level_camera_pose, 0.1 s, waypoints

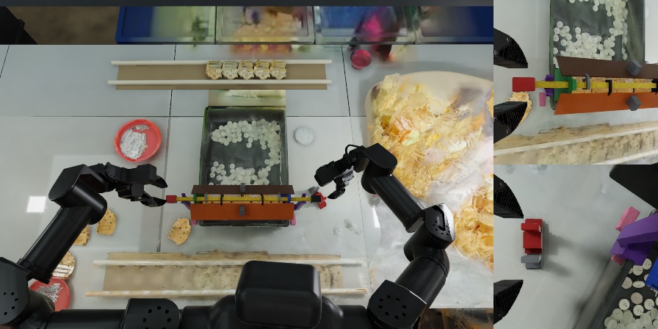R 303 1292 384, -23 97 -12, -49 0 87, 74. L -271 1087 301, 48 88 2, 1 2 -100, 42. Camera 1389, 0 94 35, 100 0 0
R576823346477597488451500587074 L432772325548588502501502400042

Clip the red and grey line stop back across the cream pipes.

R576824345477597488451500587075
